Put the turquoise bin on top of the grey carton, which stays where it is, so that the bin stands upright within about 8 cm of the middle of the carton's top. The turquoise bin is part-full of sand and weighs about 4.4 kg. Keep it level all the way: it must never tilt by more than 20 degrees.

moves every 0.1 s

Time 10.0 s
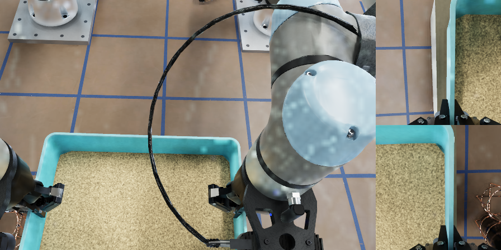C560 R451632287507600501400507499006 L529632288493600501400493499006

R496511494 L498510495
R497511496 L499509497
R498509497 L500507498
R498508497 L500506499
R498505498 L501503499
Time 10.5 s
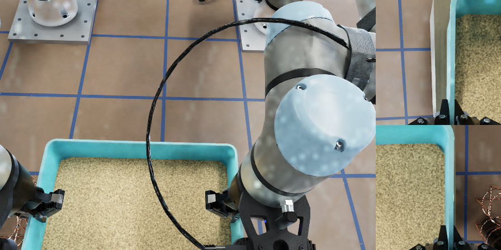C560 R451635286507600501400507499006 L529636287493600501400493499006

R498503498
R498501498
R498500498
R498500498
R498500498
R498500498
R498500498
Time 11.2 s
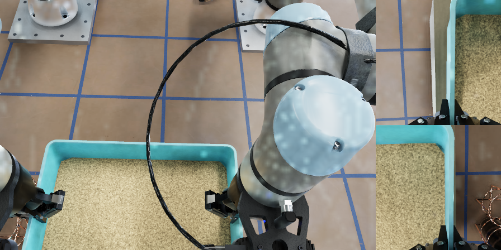C560 R451636286507600501400507499006 L528636287493600500400493499006

R498500498500500500521 L501499499500500500520
R498501498500500500521 L501499499500500500520
R498500498500500500538 L501499499500500500538
R498500499500500500538 L501498500500500500538
R500493499500500500531 L500492500500500500537
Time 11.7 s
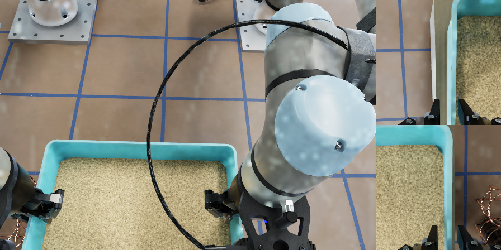C560 R451636286507600500400507499034 L529636287493600500400493499030

R500487499500500500521 L500485500500500500522
R500472499500500500508 L500470500499500500514
R500460500500500500505 L500458500
R500450500 L500449500
R500444500 L500443500
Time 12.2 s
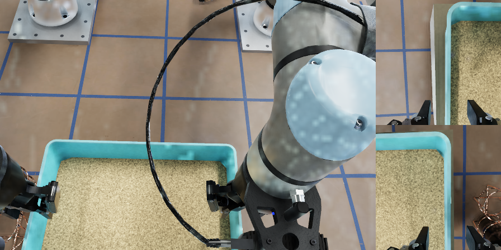C560 R451627286507600500400507499048 L529627287493600500400493499048

R500448500 L500447500
R500453500 L500453501
R500467500 L500467501
R500479500 L499479501
R500489500 L499488500
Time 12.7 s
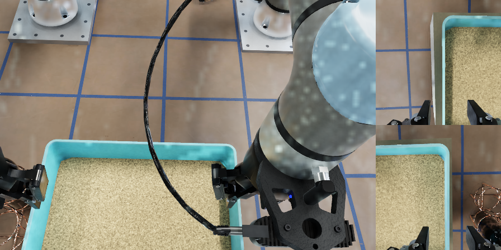C560 R450614286507600500400507499048 L529614287493600500400493499048

R500495500 L499494500
L499497500
hold
hold
R500502500
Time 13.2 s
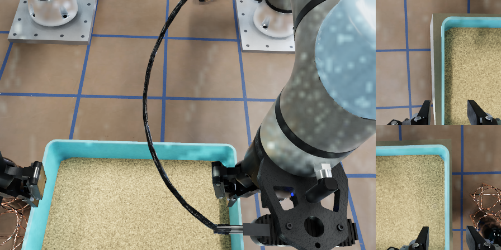C560 R450613286507600500400507499048 L529613287493600500400493499048

R500502500
R500502500
hold
hold
hold
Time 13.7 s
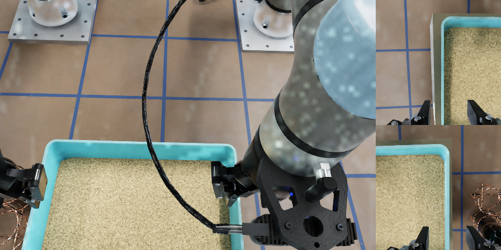C560 R450614286507600501400507499048 L528613287493600500400493499048

hold
R500498500
R500498500
hold
hold
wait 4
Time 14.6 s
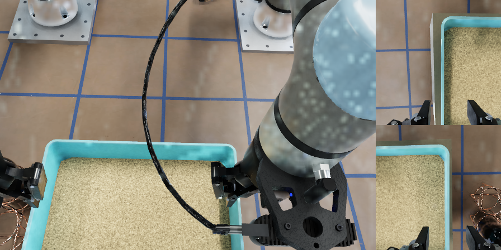C560 R450613286507600500400507499048 L528614287493600500400493499048

hold
hold
hold
hold
hold
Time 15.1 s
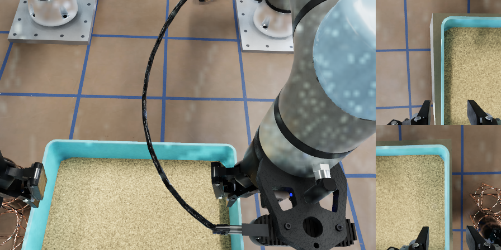C560 R450613286507600500400507499048 L528614287493600500400493499048

hold
hold
hold
hold
hold
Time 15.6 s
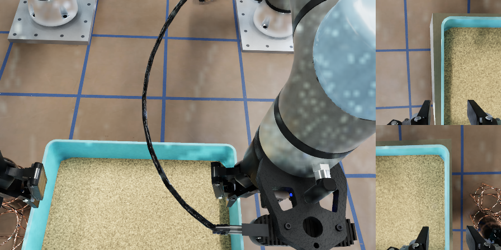C560 R450613286507600500400507499048 L528614287493600500400493499048

done
